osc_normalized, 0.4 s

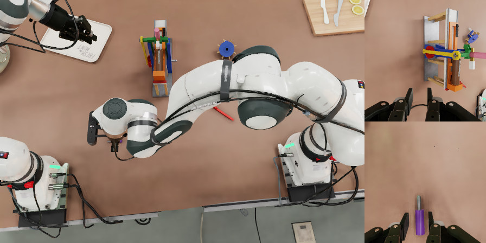R 108 236 23, 1 25 -97, 100 -6 0, 34. L 416 256 286, -4 -57 -82, -6 -82 57, 26. Camera -210 -24 1088, 33 -2 -94, -9 -100 -1

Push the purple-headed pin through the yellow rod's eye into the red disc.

[-0.003, 0.000, -0.013, 0.000, 0.000, 0.000, 0.27, 0.000, 0.000, 0.000, 0.000, 0.000, 0.000, 0.42]
